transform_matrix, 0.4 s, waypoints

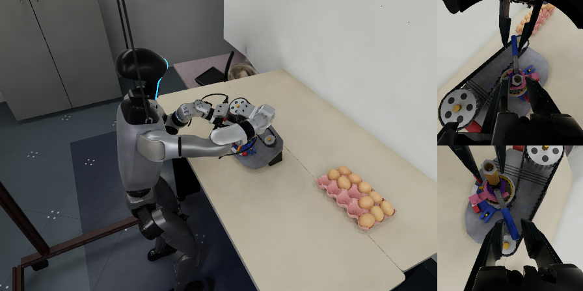R 398 -49 154, 18 55 -82, 77 44 47, 27. L 334 3 141, 78 -44 -44, -62 -68 -40, 28. Camera -68 -805 863, 28 68 -67, 93 -38 0
right matrix: -0.618 0.766 0.178 0.398 0.708 0.443 0.551 -0.049 0.343 0.466 -0.815 0.154; gripper: 0.027
left matrix: 0.123 -0.616 0.778 0.334 -0.585 -0.678 -0.445 0.003 0.802 -0.400 -0.444 0.141; gripper: 0.028

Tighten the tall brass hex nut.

right matrix: -0.617 0.767 0.178 0.398 0.709 0.442 0.549 -0.049 0.342 0.465 -0.816 0.154; gripper: 0.028
left matrix: 0.122 -0.616 0.779 0.334 -0.587 -0.677 -0.444 0.003 0.800 -0.403 -0.444 0.141; gripper: 0.000
